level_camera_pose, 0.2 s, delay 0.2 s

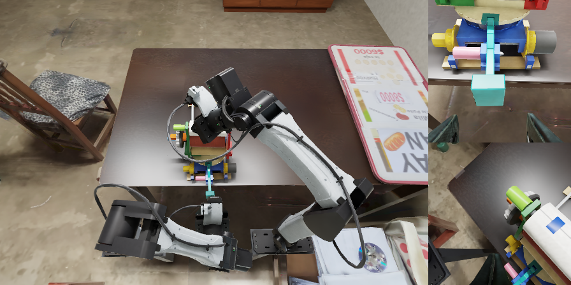R -46 525 357, -63 73 27, 59 23 77, 0. L 3 749 199, -3 47 88, 100 -3 5, 52. Camera 843, 1 86 51, 100 -2 0
R489631339437573527559523577000 L501687300497547588600497505052

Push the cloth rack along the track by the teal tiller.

R480641337460584536568501574000 L500686300495546589600500505052
